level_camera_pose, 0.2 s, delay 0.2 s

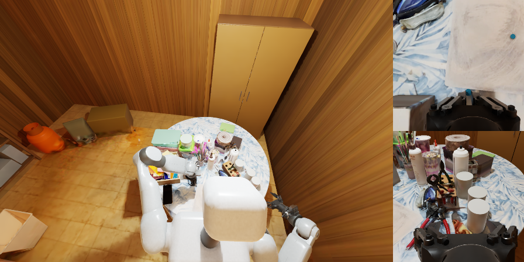R 519 1100 371, -29 59 75, 93 -2 38, 89. L 16 1211 481, 21 98 -3, -11 -1 -99, 11. Camera 1308, 1 74 67, 100 -2 0
R630775343471559575593498538089 L504803370521598497489499401011

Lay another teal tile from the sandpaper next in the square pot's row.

L494785384521598498490500401000
